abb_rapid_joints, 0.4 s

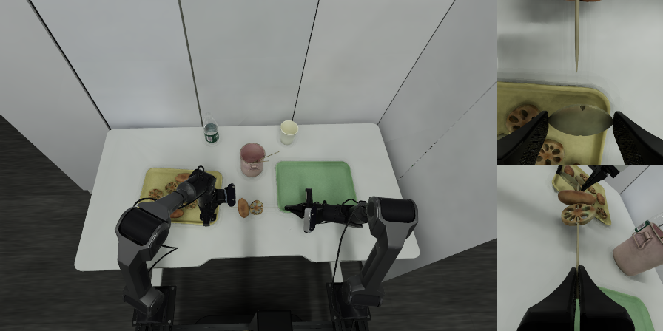R joints -6 115 -32 -81 -64 -27, 293 -135 66, 31 87 -39, 81 -2 59, 1. L joints -29 108 -66 0 52 63, 294 142 49, -2 -1 -100, -100 2 2, 67. Camera -96 30 1034, 50 -2 -86, -2 -100 2
T_ROB_R: MoveAbsJ [-5.6,114.6,-32.1,-81.3,-64.1,-27.0], vmax, fine, tool0;
T_ROB_R: g_MoveTo 1.0;
T_ROB_L: MoveAbsJ [-28.9,108.3,-66.0,0.1,52.5,62.8], vmax, fine, tool0;
T_ROB_L: g_MoveTo 67.4;

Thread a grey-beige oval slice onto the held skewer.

T_ROB_R: g_MoveTo 0.0;
T_ROB_L: MoveAbsJ [-29.2,106.6,-67.5,0.0,53.1,63.3], vmax, fine, tool0;
T_ROB_L: g_MoveTo 65.4;
